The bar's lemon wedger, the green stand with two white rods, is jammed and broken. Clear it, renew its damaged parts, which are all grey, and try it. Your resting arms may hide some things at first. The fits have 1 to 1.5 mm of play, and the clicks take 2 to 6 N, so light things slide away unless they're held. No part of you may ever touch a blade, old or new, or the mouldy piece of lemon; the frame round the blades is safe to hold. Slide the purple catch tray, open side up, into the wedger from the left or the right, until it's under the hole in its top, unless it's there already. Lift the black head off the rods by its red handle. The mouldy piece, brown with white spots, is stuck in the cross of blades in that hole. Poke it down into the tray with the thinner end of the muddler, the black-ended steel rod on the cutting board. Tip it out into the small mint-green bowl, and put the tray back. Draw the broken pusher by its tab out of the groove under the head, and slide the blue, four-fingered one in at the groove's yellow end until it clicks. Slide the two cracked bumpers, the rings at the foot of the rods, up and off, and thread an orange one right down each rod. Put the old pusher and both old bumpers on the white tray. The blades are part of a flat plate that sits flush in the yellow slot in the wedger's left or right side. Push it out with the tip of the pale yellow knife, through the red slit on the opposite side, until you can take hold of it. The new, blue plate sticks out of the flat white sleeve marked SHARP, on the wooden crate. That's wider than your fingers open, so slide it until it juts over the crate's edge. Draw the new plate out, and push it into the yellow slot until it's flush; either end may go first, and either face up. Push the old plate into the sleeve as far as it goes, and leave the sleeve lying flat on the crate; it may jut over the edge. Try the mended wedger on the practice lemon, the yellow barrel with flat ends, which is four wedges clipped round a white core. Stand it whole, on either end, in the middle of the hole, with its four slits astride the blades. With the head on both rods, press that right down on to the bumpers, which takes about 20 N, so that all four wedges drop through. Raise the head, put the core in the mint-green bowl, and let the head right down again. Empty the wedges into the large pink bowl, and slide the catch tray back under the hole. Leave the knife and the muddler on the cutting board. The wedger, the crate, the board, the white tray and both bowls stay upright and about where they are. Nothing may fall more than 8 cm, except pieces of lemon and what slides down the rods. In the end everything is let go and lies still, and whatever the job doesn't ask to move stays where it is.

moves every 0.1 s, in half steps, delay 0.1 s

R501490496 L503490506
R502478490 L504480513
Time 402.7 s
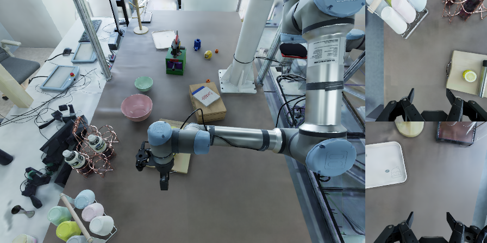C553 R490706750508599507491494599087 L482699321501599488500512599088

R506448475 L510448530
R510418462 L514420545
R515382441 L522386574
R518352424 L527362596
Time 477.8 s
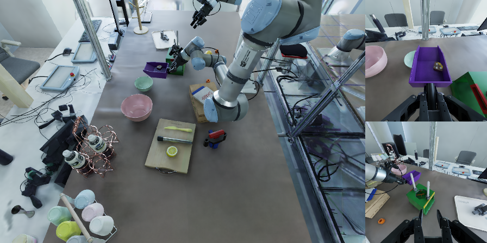C553 R516678602437571468455500590042 L473720524438578506509500600023

L505520568499404499490
L500506554503420489490
L495494541506434477490
L487472524516456459490
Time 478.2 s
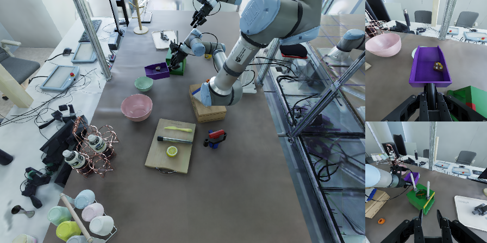C553 R516678602437571468455500590042 L473722532441579482470500595023

L476454507522470445490
L470440495530484434490
L465430487535492427490
L456420481539496423490
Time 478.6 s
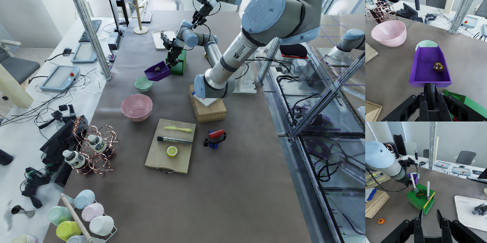C553 R516678602437571468455500590042 L472719534462591481456501590023

L449414480540498421490
L441410474542498420490
L435408471542500420490
L425408467545500420490
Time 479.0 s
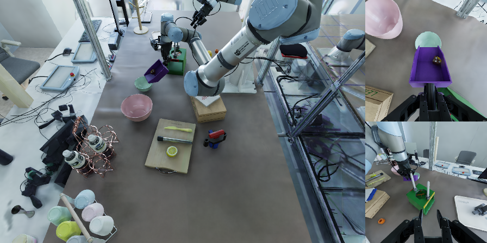C553 R516678602437571468455500590042 L466710531494600496455501589023

L417408461545498420490
L408412458543498421490
L401416454542498423490
L404426457539498431490
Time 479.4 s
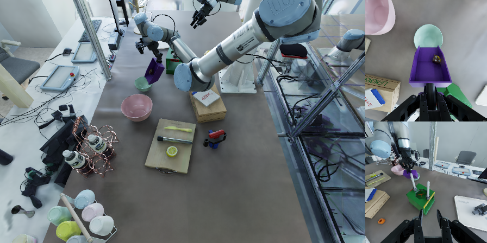C553 R516678602437571468455500590042 L458700527528595512456502590023

L410438460534496438490
L427452468527496454490
L444464477522496465490
L462476484514496477490
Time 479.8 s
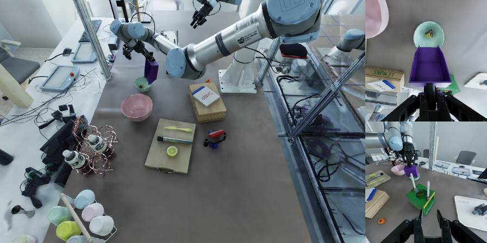C553 R516678602437571468455500590042 L448693522553581525456501590023

L476484490509498489490
L485490493504498493490
L490494496
L493494496
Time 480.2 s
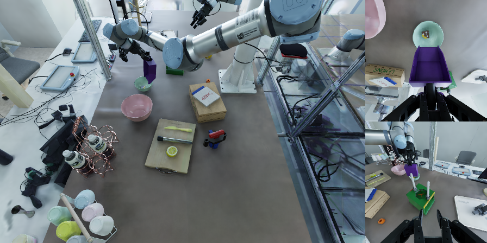C553 R516678602437571468455500590042 L445691521558576529455500589023

L494496497
L496496499
L496498499
hold
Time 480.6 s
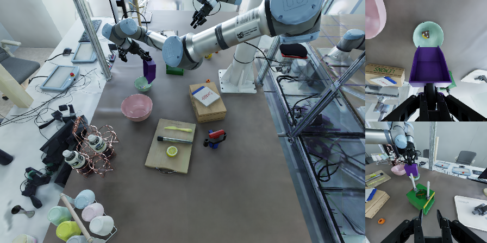C553 R516678602437571468455500590042 L444691520559576529455500589023

hold
hold
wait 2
L510502504497500506490
L515504507494500511490
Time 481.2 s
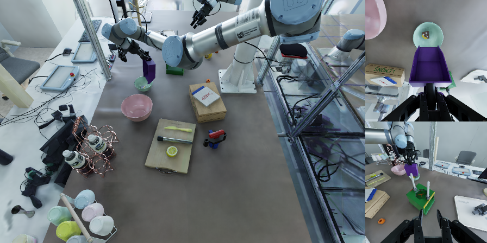C553 R516678602437571468455500590042 L444690521558576529455500589023

L538512516488500525490
L559522526481500538490
L587530540473500555490
L607534552465500568490
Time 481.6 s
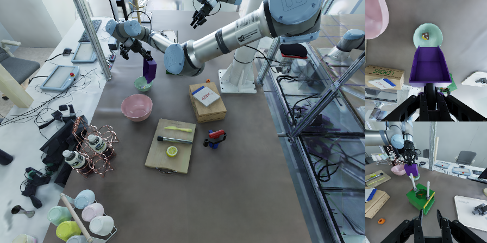C553 R516678602437571468455500590042 L447691522551582525455500589023

L611534553465502573490
L607530552470504575490
L589526533481514569490
L572522516490526564490
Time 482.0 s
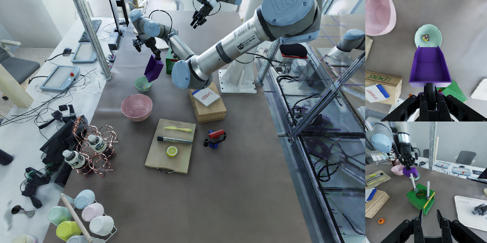C553 R516678602437571468455500590042 L459695528526596511456501590023

L552522488504550558490
L538522465512570555490
L529522444519590554490
L525522431522602554490
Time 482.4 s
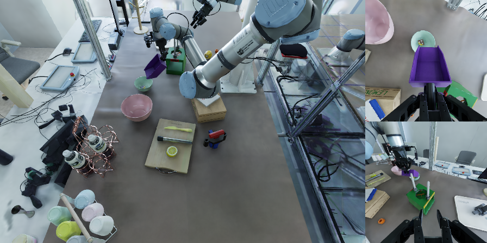C553 R516678602437571468455500590042 L466698527502600509474492596023

L522522425525610554490
L520522421525614554490
L522522420525616554490
L523522418526618555490
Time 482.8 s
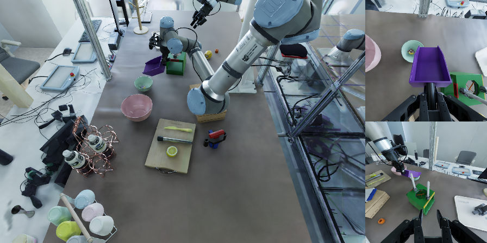C553 R516678602437571468455500590042 L468700519487597522520481596023

L523522418526618555490
L522522417526618555490
L521522415526618555490
L522522417526616555490
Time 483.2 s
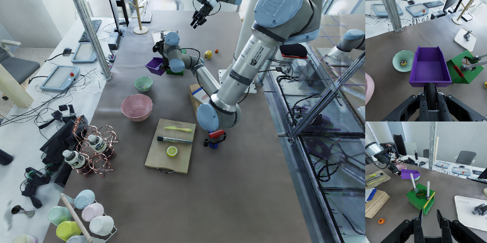C553 R516678602437571468455500590042 L470703510481589541567481572023

L520544429524610550490
L520560444522604543490
L521594470518596533490
L520624492514588523490
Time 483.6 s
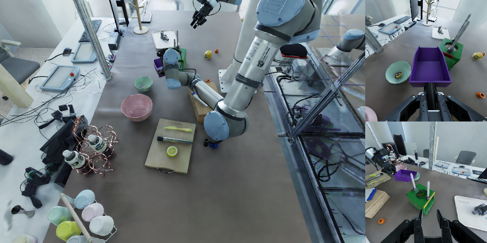C553 R516678602437571468455500590042 L472707502487580558595493532023

L520636514510576513490
L518640530507566507490
L522618557504550501490
L523596578503538500490
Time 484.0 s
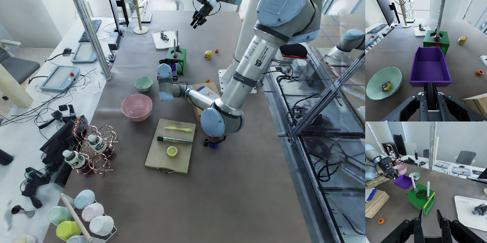C553 R516678602437571468455500590042 L474722502501577564600499499023

L525566599501524499490
L526542618500514500490
L526526629500508500490
L524518636
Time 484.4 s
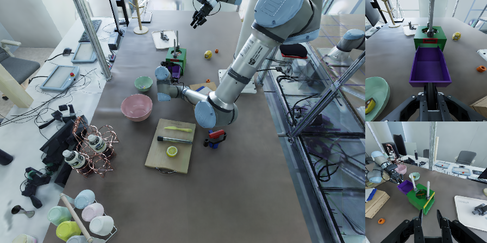C553 R516678602437571468455500590042 L476731513509576564599499487023

L524514639
L526512640
L526510640
L526510640
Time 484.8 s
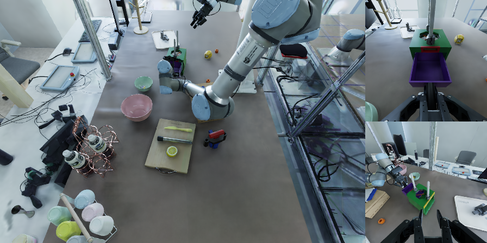C553 R516678602437571468455500590042 L479732529509576564599500486023

L524510627
L522510616
L519510594
L516512577
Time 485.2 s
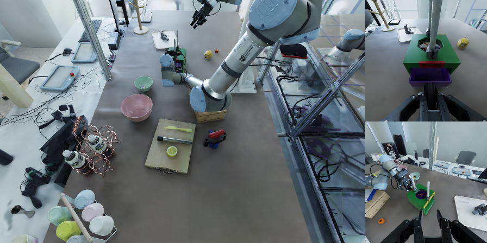C553 R516678602437571468455500590042 L481733545509576564599500486023

L515512561
L512512550
L510510535
L508508523
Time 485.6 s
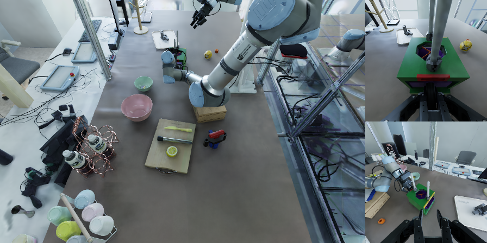C553 R516678602437571468455500590042 L482734553509576564599500486023

L507506513
L506506509
L506504506
L506504503
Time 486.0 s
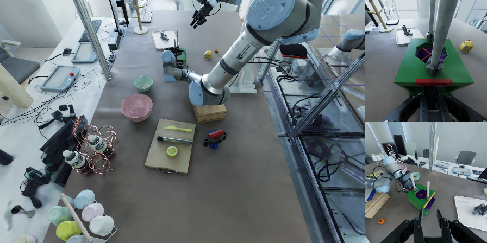C553 R516678602437571468455500590042 L482735554509576564599500486023

L506504503
L504502501
hold
hold
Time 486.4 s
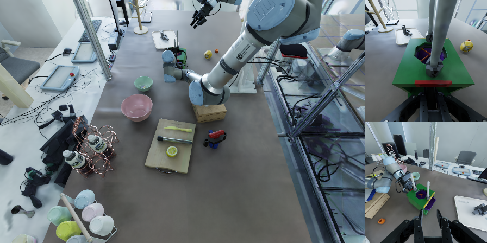C553 R516678602437571468455500590042 L483735555510576564599500486023

hold
L499502499500500500519
L499500499500500500519
L499500499500500500519
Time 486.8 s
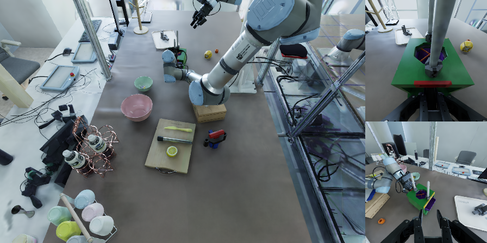C553 R516678602437571468455500590042 L483735555510576564599500486023

L499500499500500500519
L499500499500500500517
hold
hold
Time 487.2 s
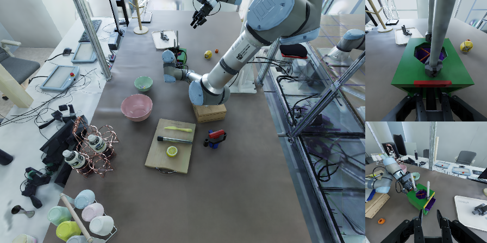C553 R516678602437571468455500590042 L483735555510576564599499486042

hold
R494508494500504500500 L499488493
R487514490500508500500 L497478486
R469536474500522500500 L495448469
R454556461500534500500 L492424452
R435578446500548500500 L491418431497494497500
R421594434500558500500 L489420415496490496500
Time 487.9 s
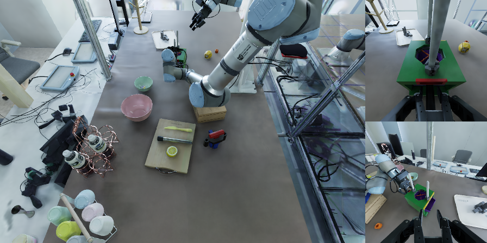C553 R513682600435571473462500593042 L483730552510576564599499486042

R421592434500558500500 L492452392492480491500
R424586437500556500500 L495482376487472487500
R440566450500544500500 L501518350482460484500
R454550461501534501500 L504542327478450480500
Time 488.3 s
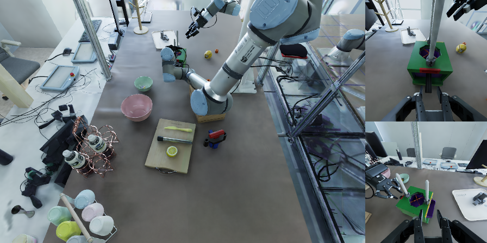C553 R504693592430571489485500599042 L482724540508578562600496492042

R471532476501522501500 L510556308475442477500
R482518484501512501500 L515562295473438476500
R490510493500506500500 L520558287472436477500
R494504497 L526552281473434479500
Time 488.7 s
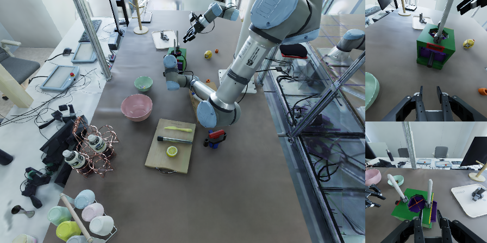C553 R500698589429571497496500600042 L483730518502583555598487515042

R496502499 L532544278473432479500
L536536277473432481500
L540524275475430483500
L544516277473430484500
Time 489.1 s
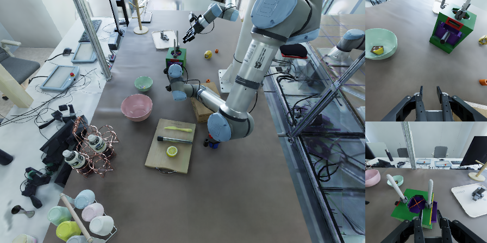C553 R499698588430571497496500600042 L487736492496589545588482543042

L549504276475428486500
L553496277473428487500
L557486278475428488500
L561476280473428490500
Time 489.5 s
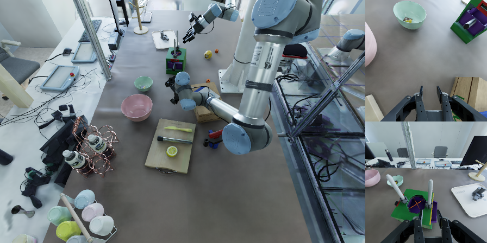C553 R499698588430571497496500600042 L492737465490594533571483569042

L566464284475428491500
L567456288475428494500
L565450304476432496500
L564446320479436498500
